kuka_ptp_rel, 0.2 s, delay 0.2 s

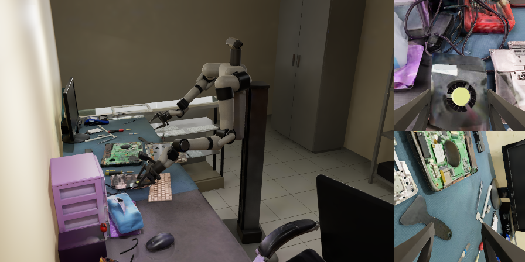R joints 1 77 -33 -129 -10 24 10, 489 -245 116, 86 16 -49, 52 -25 82, 51. L joints 8 7 30 -107 -9 42 -32, 571 412 77, 81 6 -58, 8 -100 1, 59. Torso joints 703. Base. Camera 526 1846 836, -14 -93 -34, -99 15 0

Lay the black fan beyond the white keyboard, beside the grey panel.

R: GRIP(49.7)
L: PTP_REL {A1 -3.42, A2 -1.01, A3 0.38, A4 7.72, A5 -0.34, A6 -3.88, A7 3.14}
L: GRIP(23.1)
